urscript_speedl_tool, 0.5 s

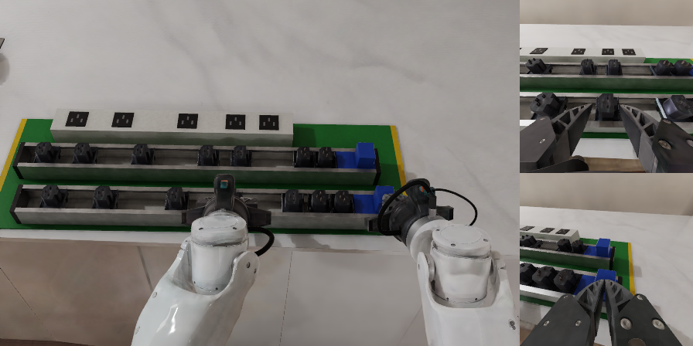R 245 796 557, -15 54 83, 98 0 17, 0. L -43 819 558, 0 61 79, 100 0 0, 41. Camera 884, 1 79 61, 100 -2 0

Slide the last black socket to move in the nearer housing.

speedl(in_tool([0.000, 0.000, 0.000, 0.00, 0.00, 0.00]), a=5) # right
rq_move(255) # right
speedl(in_tool([-0.007, 0.171, -0.062, 0.00, 0.00, 0.00]), a=5) # left
rq_move(122) # left
